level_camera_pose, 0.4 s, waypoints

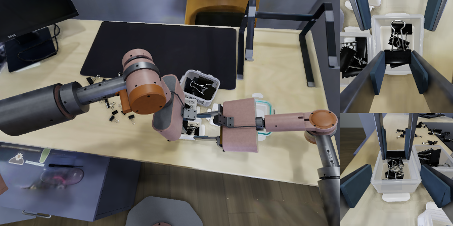R 56 524 181, -89 44 12, 13 0 99, 64. L 5 522 188, 26 97 -4, -12 0 -99, 31. Camera 569, -6 91 40, 100 6 0
R514631295411544512513500599064 L501630297526597496488500401031

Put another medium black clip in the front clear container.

R514631295411544512513500599059 L501631297526597496488500401046
